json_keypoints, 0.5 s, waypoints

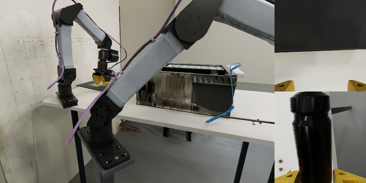R 446 -527 71, 47 7 -88, -79 -41 -46, 26. L 209 272 52, -18 -11 -98, 37 -93 3, 47. Camera -134 -599 289, 54 78 -30, 82 -57 0
{"right": {"points": [389.9, -535.5, 176.9, 464.6, -517.4, 81.9, 428.1, -536.4, 60.8]}, "left": {"points": [230.8, 285.1, 169.2, 221.3, 241.4, 52.9, 196.6, 303.1, 50.8]}}

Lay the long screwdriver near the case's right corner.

{"right": {"points": [426.0, -541.1, 146.1, 492.7, -530.8, 46.3, 477.1, -539.3, 37.1]}, "left": {"points": [225.7, 286.2, 158.1, 209.6, 242.5, 42.6, 183.5, 303.3, 42.3]}}
